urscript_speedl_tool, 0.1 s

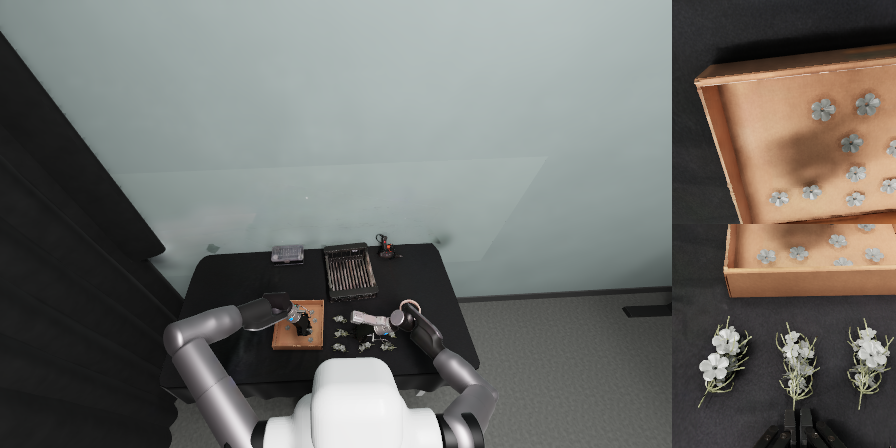R 52 1263 462, -74 67 6, 8 0 100, 3. L -125 1206 460, 26 96 -2, 9 0 100, 18. Camera 1277, -1 76 65, 100 1 0

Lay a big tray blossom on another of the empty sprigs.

speedl(in_tool([0.000, 0.000, 0.000, 0.00, 0.00, 0.00]), a=5) # right
rq_move(255) # right
speedl(in_tool([-0.139, 0.020, 0.046, 0.00, 0.00, 0.00]), a=5) # left
rq_move(213) # left
